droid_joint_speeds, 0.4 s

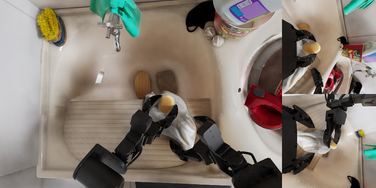R joints 22 -16 24 -144 0 71 24, 267 3 -10, 37 61 -70, 68 -69 -24, 105. L joints 21 21 -19 -139 13 54 -3, 352 53 4, 65 -47 -60, -54 -84 8, 54. Camera 299 -1 850, 10 17 -98, 2 -99 -16

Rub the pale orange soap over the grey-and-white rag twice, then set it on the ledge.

[-0.05, -0.03, 0.01, 0.09, -0.06, -0.07, -0.05, 0.00, 0.00, 0.00, 0.00, 0.00, 0.00, 0.00, 0.00, 0.88]
